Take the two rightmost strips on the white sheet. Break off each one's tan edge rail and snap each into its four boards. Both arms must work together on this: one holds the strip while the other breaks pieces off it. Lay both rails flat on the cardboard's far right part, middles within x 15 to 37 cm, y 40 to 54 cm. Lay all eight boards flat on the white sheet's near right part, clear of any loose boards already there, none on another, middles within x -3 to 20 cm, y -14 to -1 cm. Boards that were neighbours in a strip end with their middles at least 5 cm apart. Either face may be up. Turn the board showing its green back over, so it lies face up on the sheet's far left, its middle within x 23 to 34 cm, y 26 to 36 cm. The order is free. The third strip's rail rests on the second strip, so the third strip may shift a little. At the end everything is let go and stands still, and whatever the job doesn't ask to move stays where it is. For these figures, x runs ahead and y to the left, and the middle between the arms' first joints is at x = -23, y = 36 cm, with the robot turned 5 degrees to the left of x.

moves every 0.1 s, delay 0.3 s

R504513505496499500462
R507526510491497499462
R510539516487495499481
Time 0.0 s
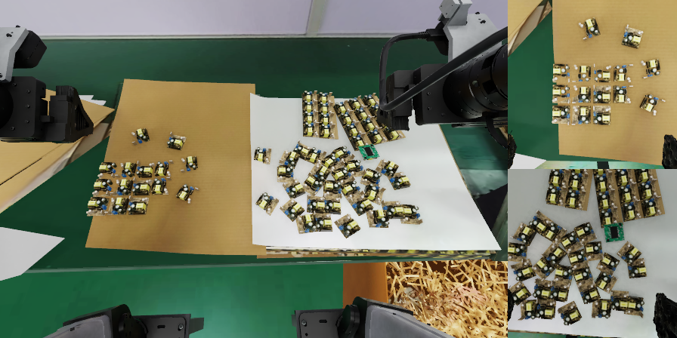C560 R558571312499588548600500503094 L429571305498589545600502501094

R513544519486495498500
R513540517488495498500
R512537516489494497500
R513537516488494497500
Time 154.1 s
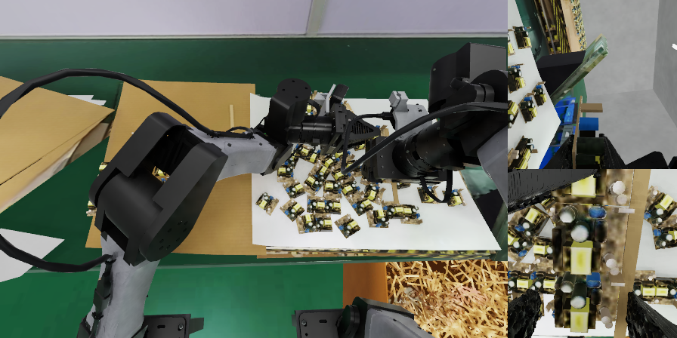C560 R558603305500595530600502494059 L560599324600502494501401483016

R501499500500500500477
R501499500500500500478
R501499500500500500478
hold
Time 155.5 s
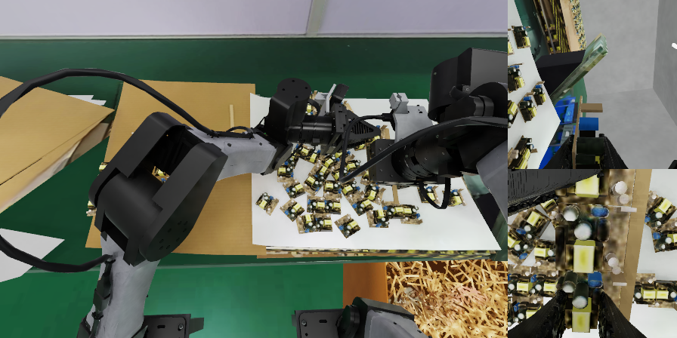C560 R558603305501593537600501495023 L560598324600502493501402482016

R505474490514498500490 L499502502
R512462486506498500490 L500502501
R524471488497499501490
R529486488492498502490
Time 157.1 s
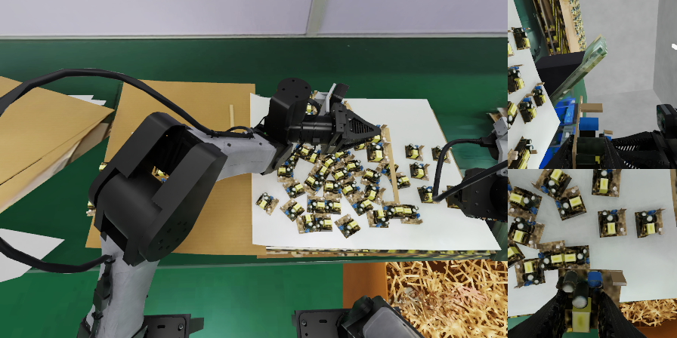C560 R588599290510592537598497482023 L560598324600502494501402482016

R537524496490502498490
R530518498492501498490
R531518499493501498490
R533517499493501497490
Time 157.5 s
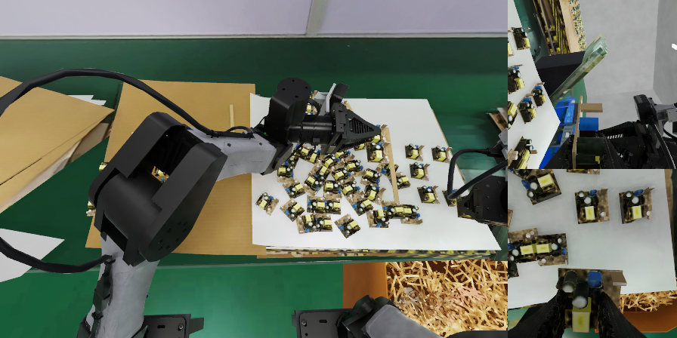C560 R595604288509595529598497481023 L560598324600502494501402482016

R535521498492501498490
R531520498493501498490
R524518501495500498490
R519515504498499498490
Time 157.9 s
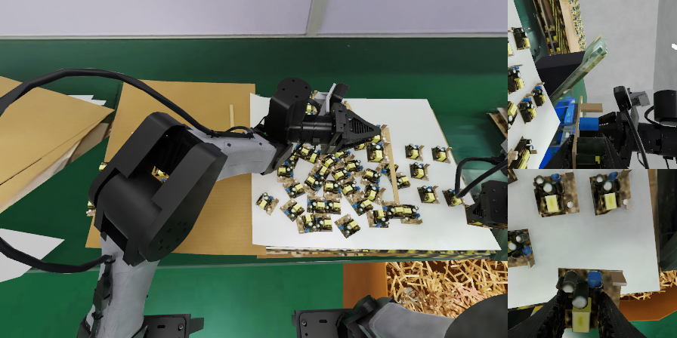C560 R604612287510598519597495478023 L560598324600502494501402482016

R516515505
R514514504
R511514503498499500490
R509515502
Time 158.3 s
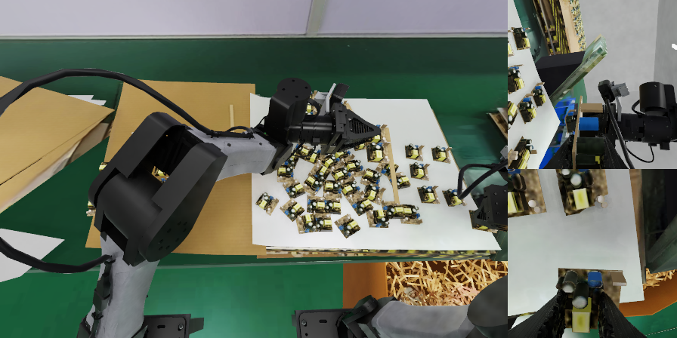C560 R610617287511598514597492477023 L560598324600502494501402482016

R508515502
R507515502
R506515502
R504513501
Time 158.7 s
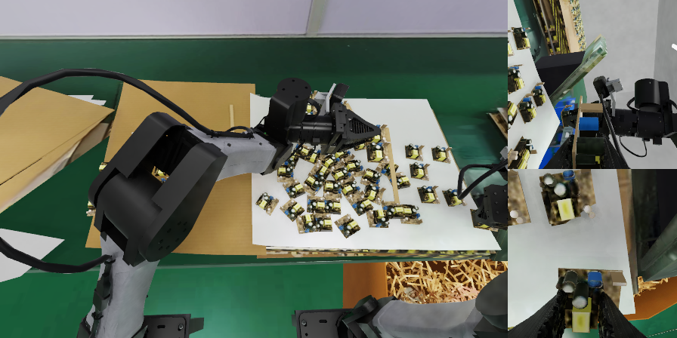C560 R613620288512598514597491477023 L560598324600502494501402483016

R503511500
R501510499498500502490
R500510498498500502490
R500510498498499503490
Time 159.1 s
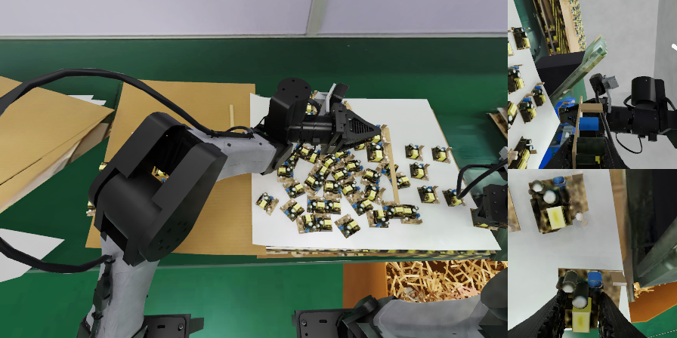C560 R615621289513598515597490477023 L560598324600502494501402483016

R500510498498499503490
R499510498498499503490
R500510498498499503490
R500510498498499503490
R500510498498499503490
R500510498498499503490
R500510498498499503490
R500508498
R500504499
hold
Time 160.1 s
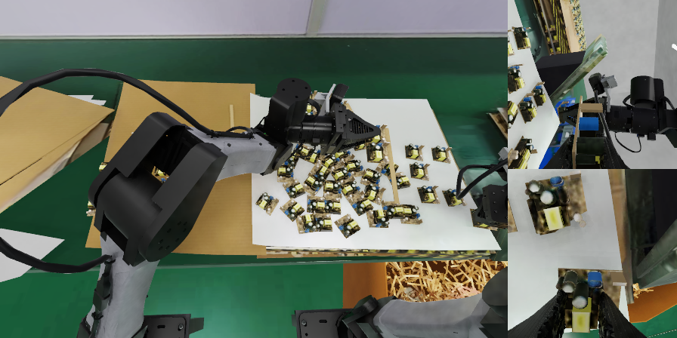C560 R615622289513598514597491477023 L560599324600502494501402483016

hold
hold
R499504500
R498508501
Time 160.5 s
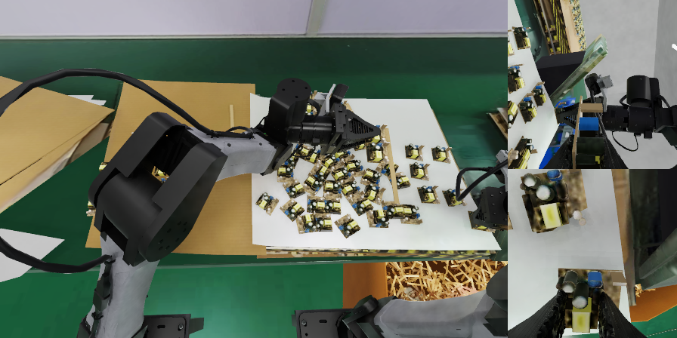C560 R615623288511599513597492478023 L560599324600502494501402483016

R498511501
R497514500
R497514500
R497511500
R498510500
R498511501
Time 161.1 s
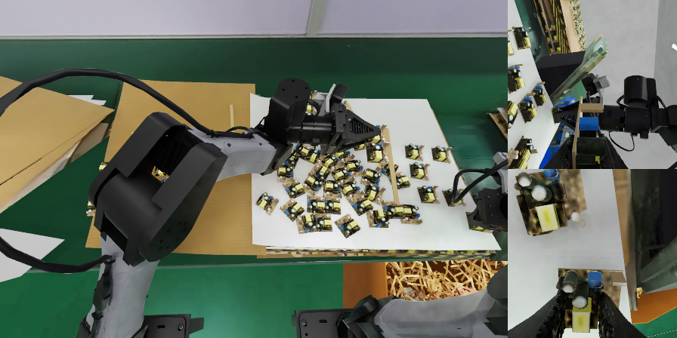C560 R615626288512598513597491478023 L560599324600502494501402483016

R497511500
R497509500
R497506500
R497504500
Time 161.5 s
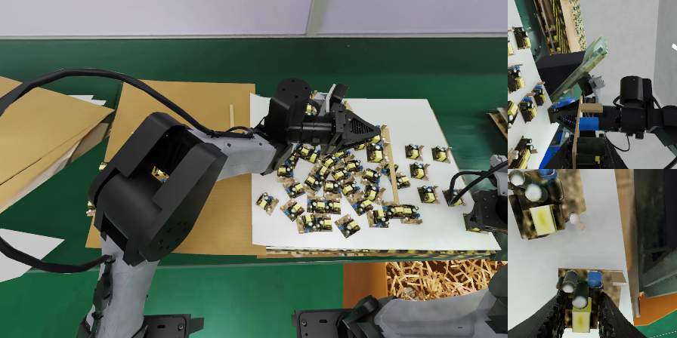C560 R616628288512598513597491478023 L560599324600502494501402483016

R496504500
R496504499
R496504499
R496504499
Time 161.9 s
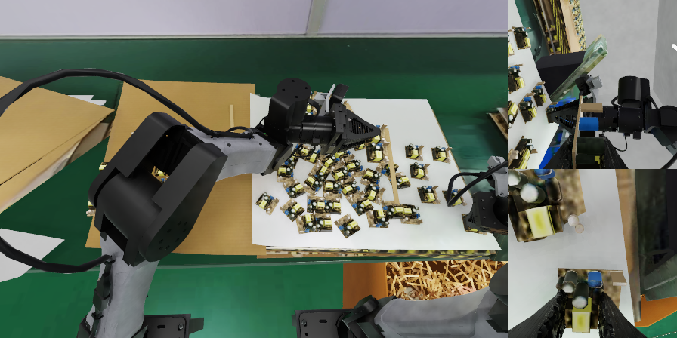C560 R616629289512598513597491478023 L560599324600502494501402483016

R496504499
R496504499
R496504500
R497503500
R498501501
R498501501
R498501501
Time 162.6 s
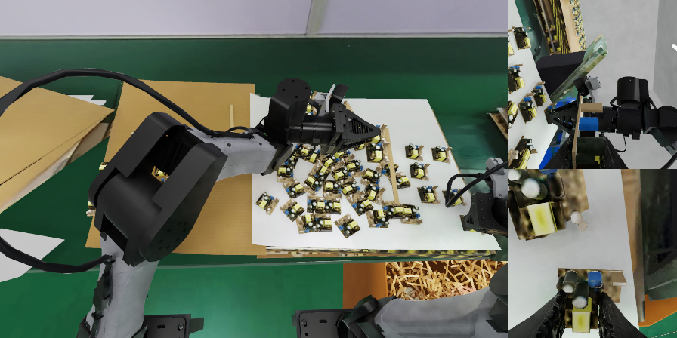C560 R615630288511599513597492478023 L560599324600502494501402483016

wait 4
R499478501500501500537
R500455501500501500537
R488439507502499500528
R473433511503498500500
R450441513503497503500
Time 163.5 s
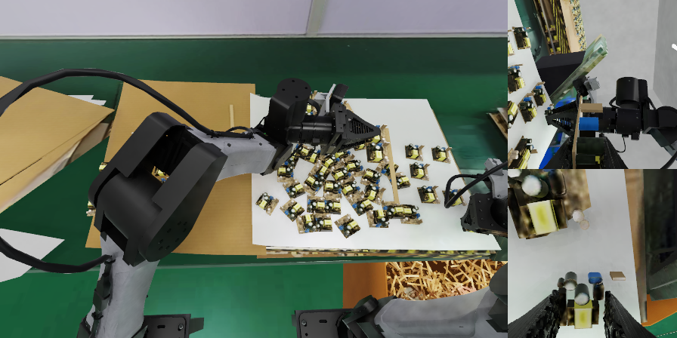C560 R615629288511599513597492478043 L560599324600502494501402483016

R438445516503496505500
R436447517504497505500
R436449517505498506500
R442454513506500505500
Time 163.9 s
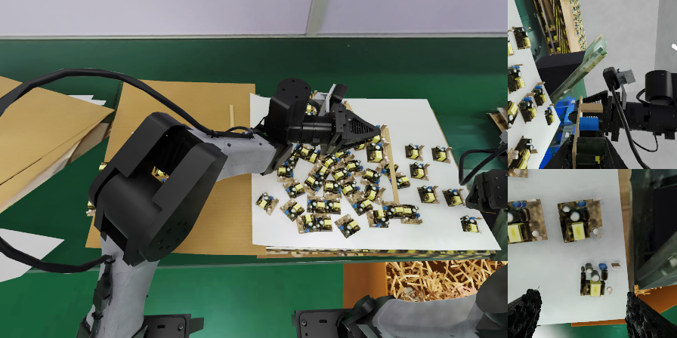C560 R612614293513598516598490481058 L560599324600502494501402483016

R448459510505501505500
R453463507505501505500
R467471503504502504500
R465477501505501504500
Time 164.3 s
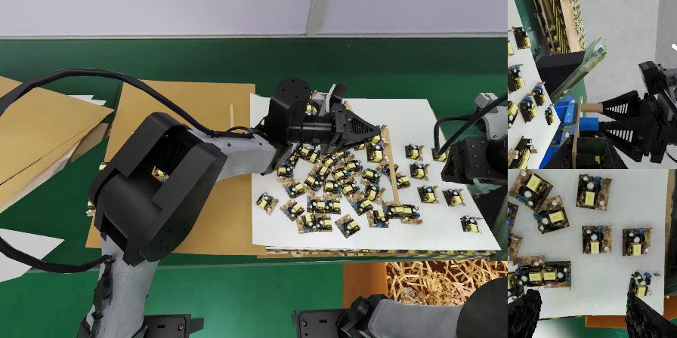C560 R592600302509598520599493489058 L560599324600502494501402483016

R460479501505501503500
R451479504506499503500
R462482500505500503500
R464488498504502503500
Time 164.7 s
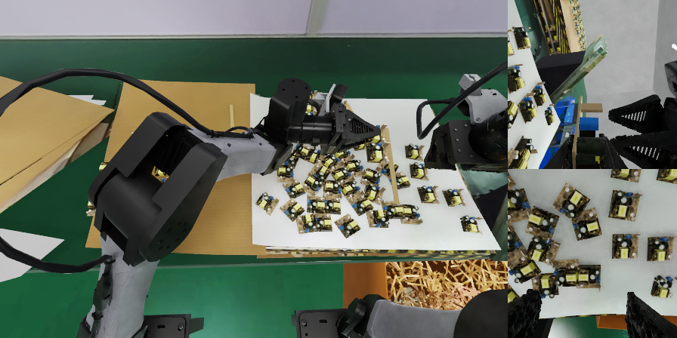C560 R582595305506597523600496491058 L560599324600502494501402483016

R462494497504502503500
R456496498504500503500
R467495497504501502500
R484500503505504501500
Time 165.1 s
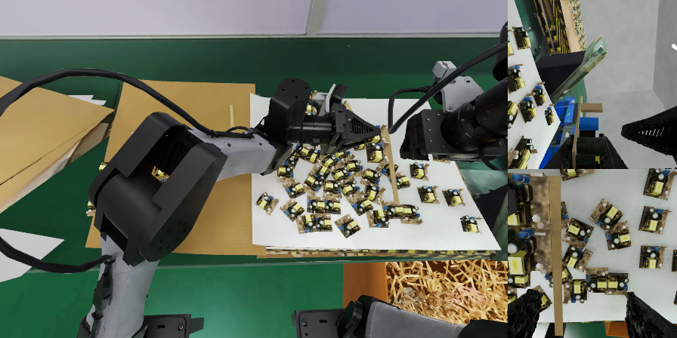C560 R570592308503596526600498495058 L560599324600502494501402483016

R495506507505505500500
R497509510504503499500
R498505511505502499500
R499502512505502499500
